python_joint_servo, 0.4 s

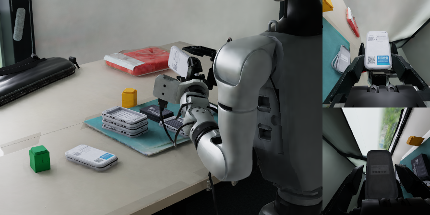R joints -14 0 -11 -12 94 41 -6, 339 -38 142, 79 58 19, 24 0 -97, 72. L joints -9 1 -16 -13 -84 19 -1, 308 -29 134, 79 -59 19, -24 -1 97, 59. Camera -626 849 550, 71 -60 -37, -65 -76 0
right.servo_j([-0.251, 0.002, -0.197, -0.216, 1.638, 0.722, -0.097])
right.gripper.move(0.072)
left.servo_j([-0.152, 0.015, -0.271, -0.226, -1.459, 0.328, -0.015])
left.gripper.move(0.059)

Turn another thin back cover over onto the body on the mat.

right.servo_j([-0.252, -0.125, -0.281, -0.171, 1.753, 0.799, -0.077])
right.gripper.move(0.068)
left.servo_j([-0.150, 0.038, -0.276, -0.258, -1.444, 0.332, 0.037])
left.gripper.move(0.049)
